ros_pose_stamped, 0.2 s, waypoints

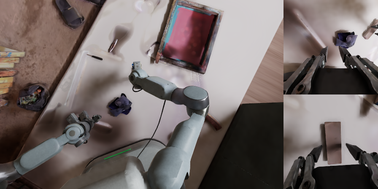R 437 -282 27, 16 -5 -99, -29 -96 0, 79. L 268 41 159, 10 -23 -97, 33 -91 25, 35. Camera 236 -222 1321, 6 -3 -100, -37 -93 0
right_pose: {position: {x: 0.4367, y: -0.2825, z: 0.0269}, orientation: {x: 0.986, y: -0.144, z: 0.084, w: 0.011}}
right_gripper: {position: 0.0794}
left_pose: {position: {x: 0.2685, y: 0.0413, z: 0.1588}, orientation: {x: 0.977, y: 0.174, z: 0.031, w: 0.122}}
left_gripper: {position: 0.0352}

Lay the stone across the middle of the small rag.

right_pose: {position: {x: 0.4375, y: -0.2831, z: 0.0200}, orientation: {x: 0.986, y: -0.147, z: 0.084, w: 0.009}}
right_gripper: {position: 0.0800}
left_pose: {position: {x: 0.2656, y: 0.0480, z: 0.1606}, orientation: {x: 0.977, y: 0.169, z: 0.032, w: 0.128}}
left_gripper: {position: 0.0360}
